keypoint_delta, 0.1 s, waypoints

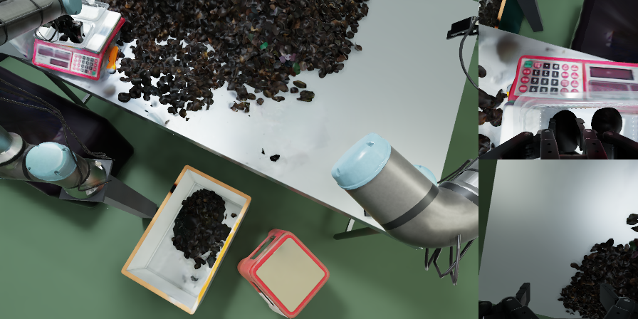R 628 587 569, 2 88 47, -100 -1 5, 88. L -646 874 823, 0 100 -1, -98 0 19, 28. Camera 1009, 1 94 33, 100 -1 0

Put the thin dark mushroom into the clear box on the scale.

R500500500504500500495500500 L500500500495500501504500500
